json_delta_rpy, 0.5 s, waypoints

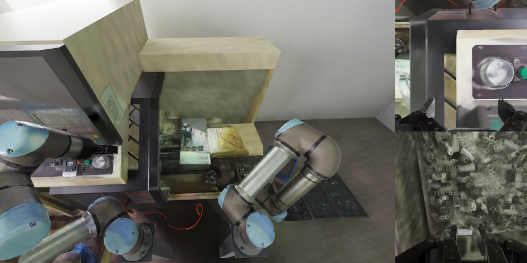R 259 -435 140, -3 0 -100, -14 -99 0, 30. L 258 340 762, 49 -2 -87, 2 100 -1, 87. Camera -108 -28 1266, 68 -2 -74, -4 -100 -1

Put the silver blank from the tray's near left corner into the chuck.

{"right": {"position": {"x": -0.4, "y": 2.2, "z": -21.7}, "rotation": {"roll": 0.2, "pitch": 0.1, "yaw": -2.4}}}
